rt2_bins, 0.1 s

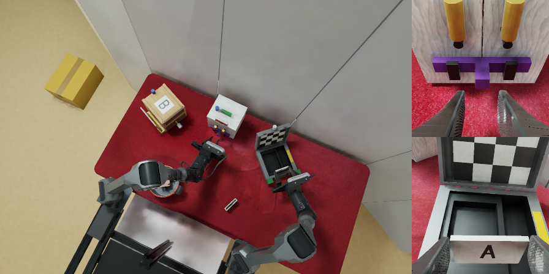R 403 -335 87, 68 57 -46, 68 -72 11, 61. L 411 8 67, 91 -4 -42, -5 -100 -1, 26. Camera 99 -110 1290, 24 13 -96, 42 -91 -1

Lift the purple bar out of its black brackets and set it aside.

0 127 125 128 130 128 127 132 128 128 128 128 128 128 187
